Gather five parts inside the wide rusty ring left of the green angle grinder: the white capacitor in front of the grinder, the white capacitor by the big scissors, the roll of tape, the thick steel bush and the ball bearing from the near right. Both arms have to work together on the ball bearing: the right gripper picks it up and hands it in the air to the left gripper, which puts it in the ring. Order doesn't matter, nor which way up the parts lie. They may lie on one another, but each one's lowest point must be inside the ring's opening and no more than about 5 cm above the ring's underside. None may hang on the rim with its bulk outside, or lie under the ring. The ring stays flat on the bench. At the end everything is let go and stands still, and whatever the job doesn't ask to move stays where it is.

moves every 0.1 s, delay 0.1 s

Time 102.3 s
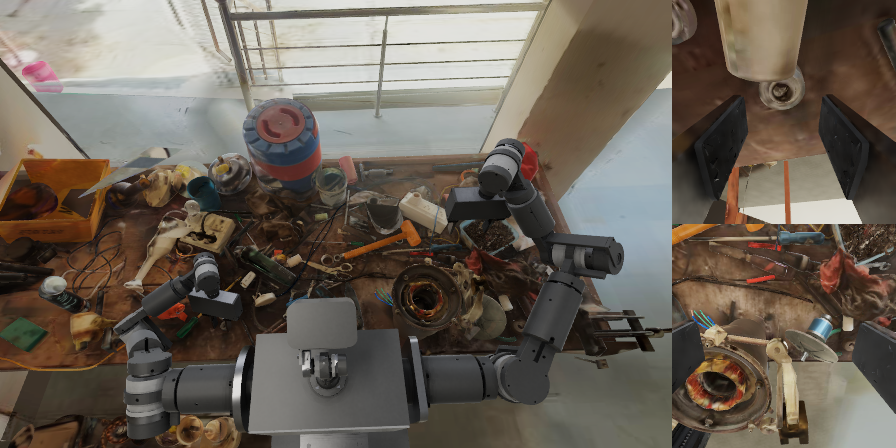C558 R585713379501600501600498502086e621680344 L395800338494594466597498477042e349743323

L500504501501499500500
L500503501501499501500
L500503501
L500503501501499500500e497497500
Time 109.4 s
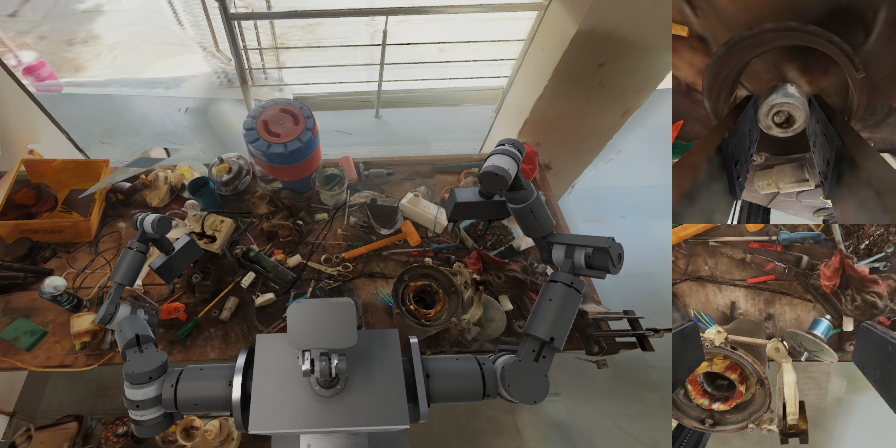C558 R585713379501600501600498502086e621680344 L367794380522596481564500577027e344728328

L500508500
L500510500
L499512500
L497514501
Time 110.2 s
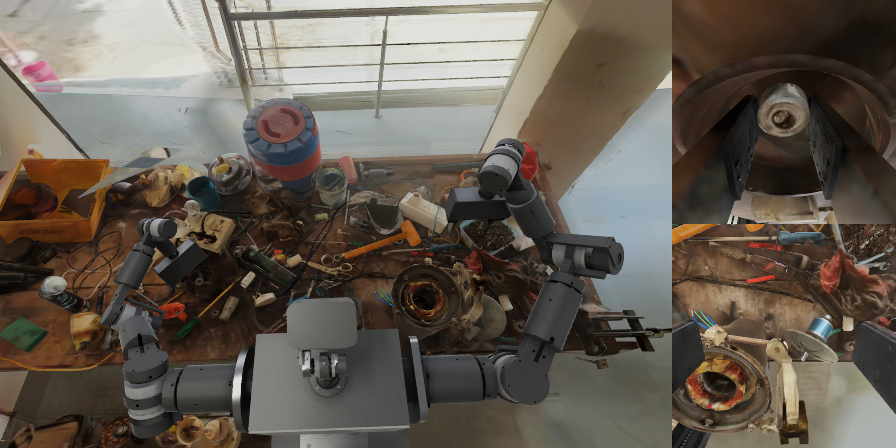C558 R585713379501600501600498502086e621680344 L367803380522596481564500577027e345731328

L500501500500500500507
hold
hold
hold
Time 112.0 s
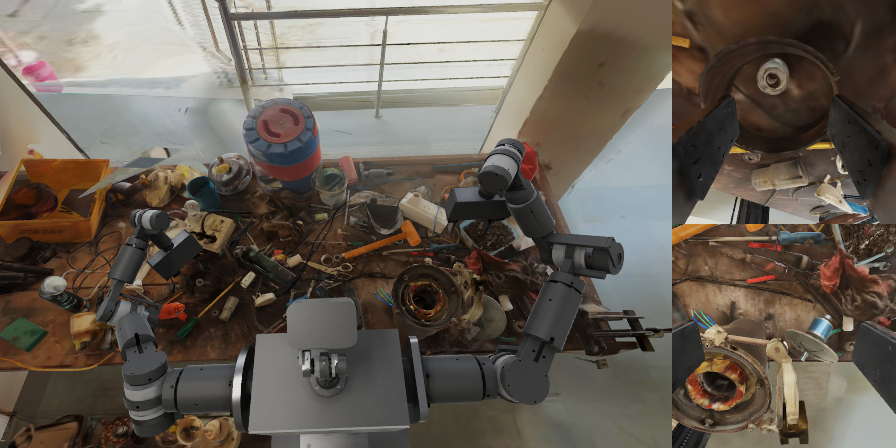C558 R585713379501600501600498502086e621680344 L366789383522596484564498577052e344725329

L499487505
L499488505501500499500
L500487506502500499500
L499486505
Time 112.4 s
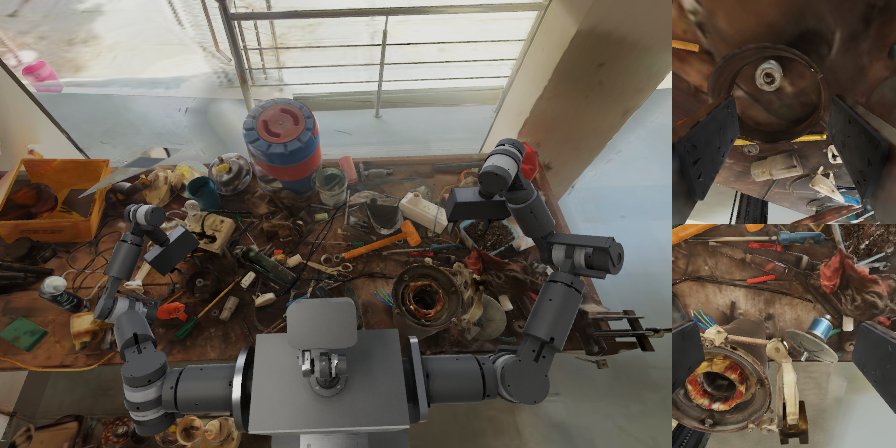C558 R585713379501600501600498502086e621680344 L366784385523596486564496577052e344723330

L499488504501500500500
L500494503
hold
hold
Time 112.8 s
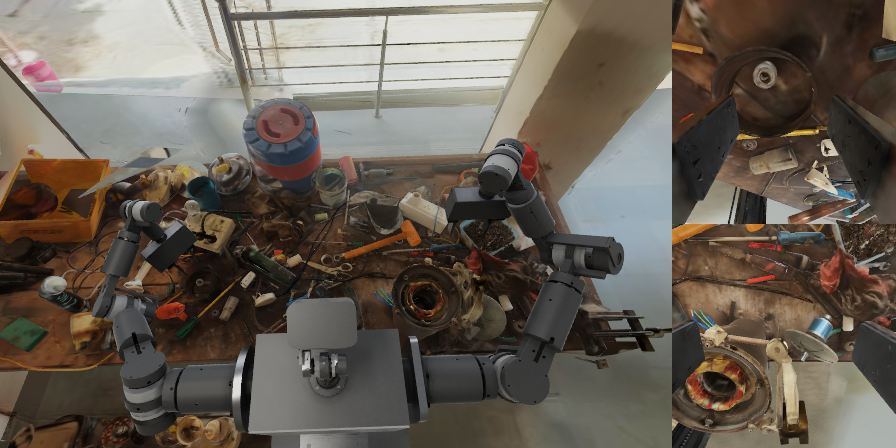C558 R585713379501600501600498502086e621680344 L365781386523597487564495577052e344721331

hold
R505502501500502500500e504501498
R516507502502508499500e513503493
R531513504503515498500e524505485
R546520503504520498500e534507477
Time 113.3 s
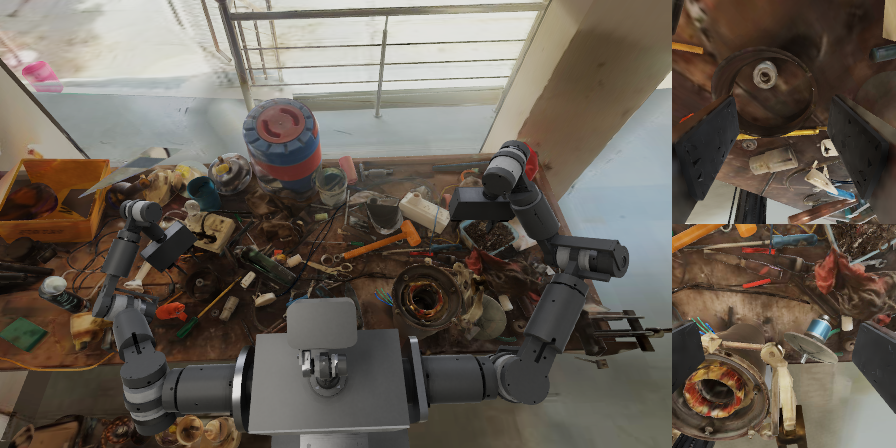C558 R590715380502600503600498494086e625681342 L365781386523597487564495577052e344721331

R559526499504526497500e541510468
R566532492504529497500e543512460
R572539483504531497500e544515450
R572543473503532498500e541517443
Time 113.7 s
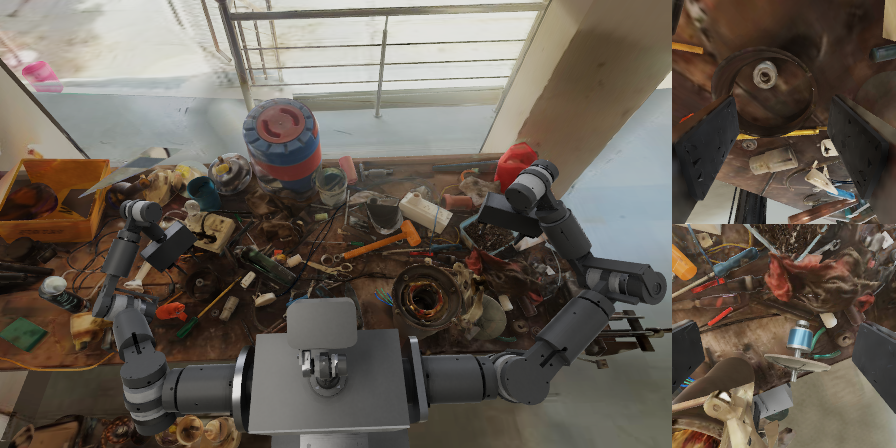C558 R619729378509599507586496450086e644686324 L365781386523597487564495577052e344721331

R568548464502531499500e535518438
R560550456501529500500e528518435
R549549450501528501500e520518436
R536546449500525501500e512517440
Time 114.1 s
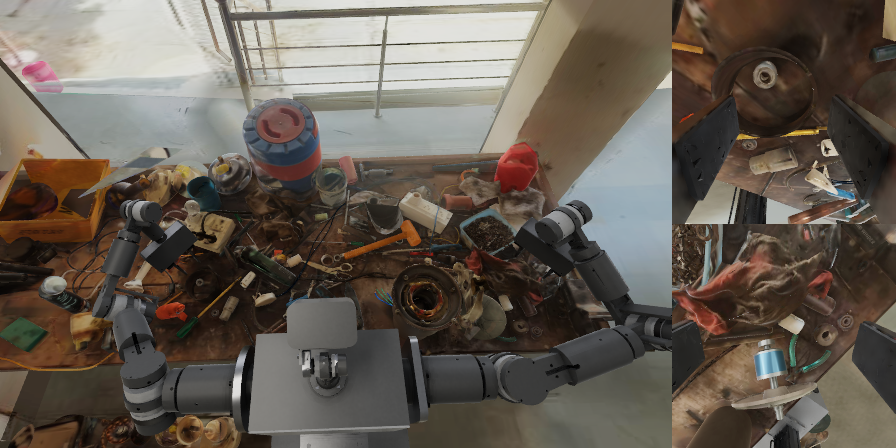C558 R643748364513599505560496420086e656693302 L365781386523597487564495577052e344721331

R525542452499521502500e506514447
R515536458499517503500e502512455
R508526467500513502500e499509466
R504514481500507501500e499506479
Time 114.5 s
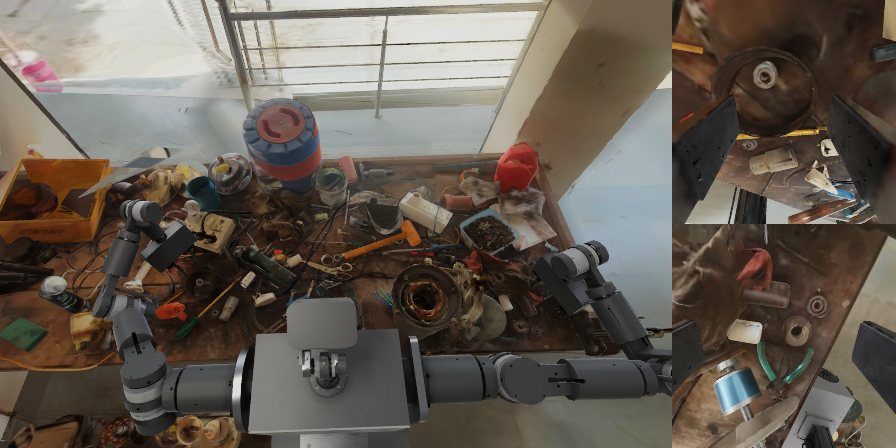C558 R654765344511599500532497405086e660698281 L365781386523597487564495577052e344721331

R501506493e499502493
hold
hold
hold
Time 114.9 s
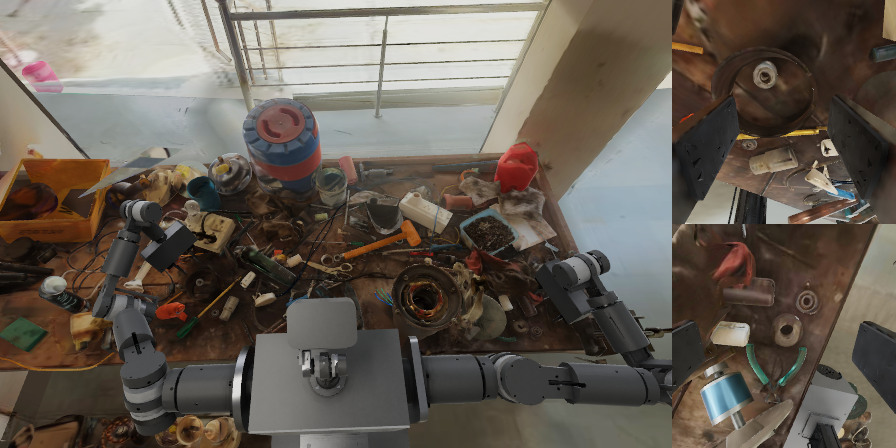C558 R654767342510599500530497405086e660699277 L365781386523597487564495577052e344721331

hold
R501506499500502501500e500500497
R504521496501507501500e499501492
R508537491501512501500e498501487
R510547486501514501500e498499485
R511548480501514501500e497498484
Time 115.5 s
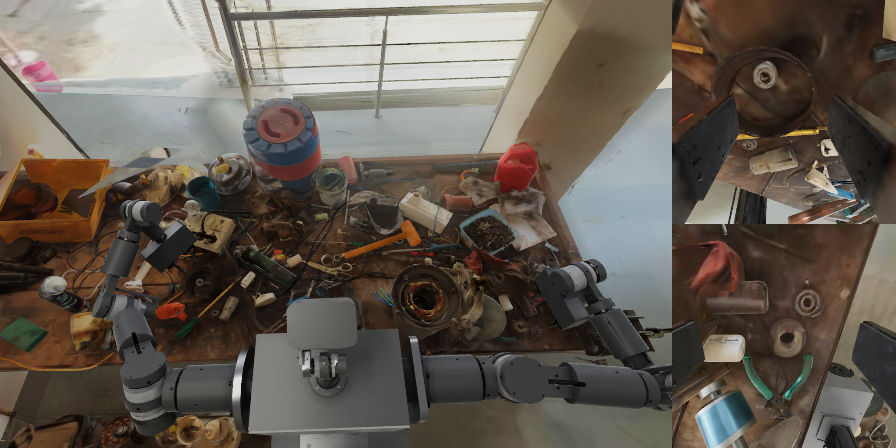C558 R656781339508600500515499401086e659699273 L365781386523597487564495577052e344721331

R510540479500512500500e497498485
R507525486500507500500e498498492
R503510494e499499496
R500501498
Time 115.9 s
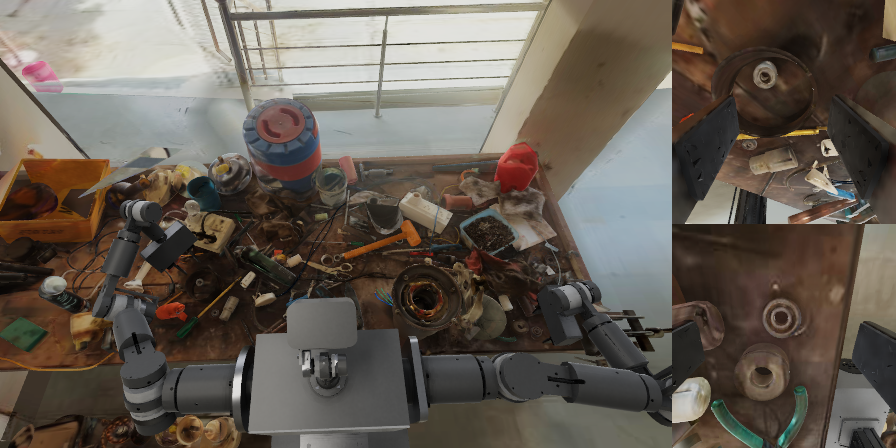C558 R659793333508600499503499400086e659699269 L365781386523597487564495577052e344721331

R500500500
hold
hold
R500506500500500500466
R501512500500500500466
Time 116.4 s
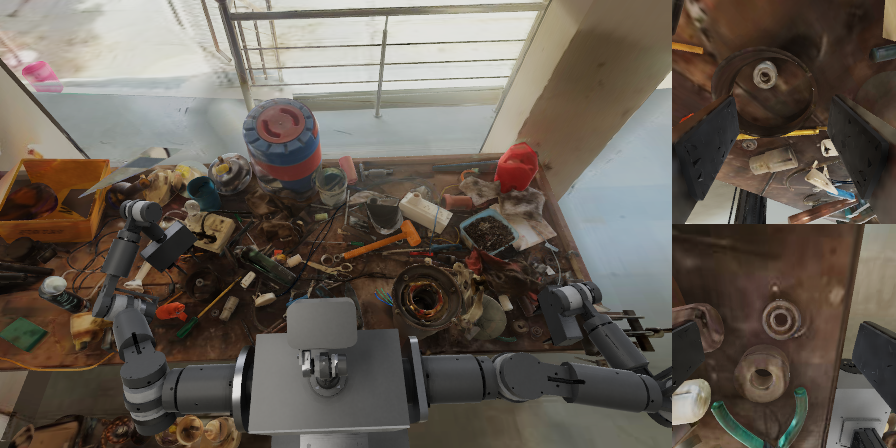C558 R660793333508600500503500400076e659699269 L365781386523597487564495577052e344721331

R501508500500500500487
R500508500
R500512500
R501514499
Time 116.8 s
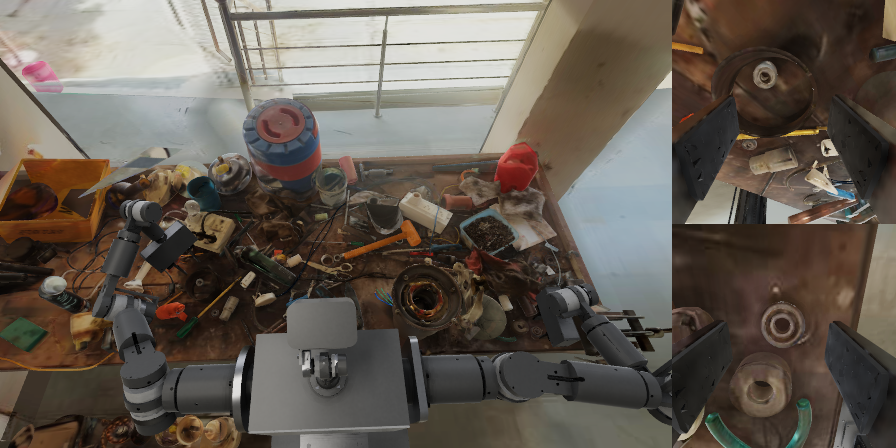C558 R660798333508600500503500400053e659698270 L365781386523597487564495577052e344721331

R501514500500501499500
R501512500
R501510500
R501508500
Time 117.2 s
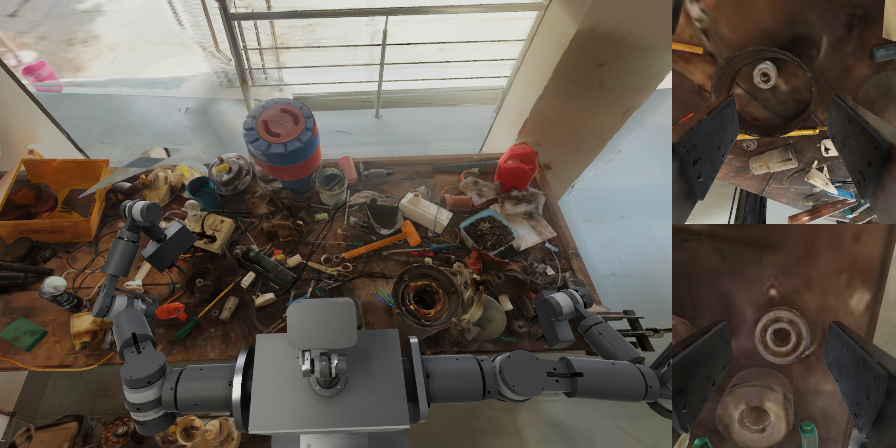C558 R660803333509600500502500400053e659697272 L365781386523597487564495577052e344721331

R500505500
R500504500
R500502500500500500460
R500500500500500500460
